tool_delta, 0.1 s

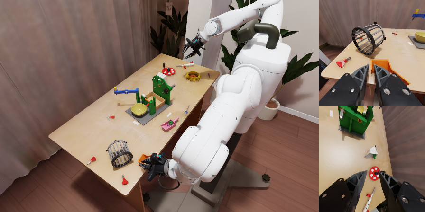R 176 634 1174, -63 78 4, -60 -52 61, 30. L -80 820 446, -78 50 38, 44 -1 90, 14. Camera 856, 0 69 72, 100 0 0

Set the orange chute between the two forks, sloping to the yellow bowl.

R500500500500500500499 L500500500500500500497
